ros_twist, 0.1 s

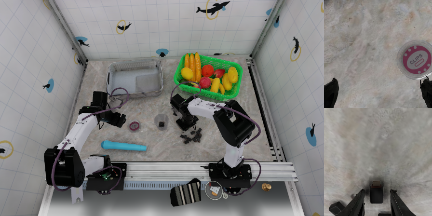R 232 -105 16, 0 0 -100, 59 -80 0, 28. L 255 264 98, 37 -17 -91, -41 -91 0, 92. Camera -176 -29 971, 48 5 -87, 2 -100 -5

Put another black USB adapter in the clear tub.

right_twist: {linear: {x: -0.005, y: -0.003, z: 0.002}, angular: {x: 0.00, y: 0.00, z: 0.00}}
right_gripper: {position: 0.028}
left_twist: {linear: {x: 0.000, y: 0.000, z: 0.000}, angular: {x: 0.00, y: 0.00, z: 0.00}}
left_gripper: {position: 0.092}
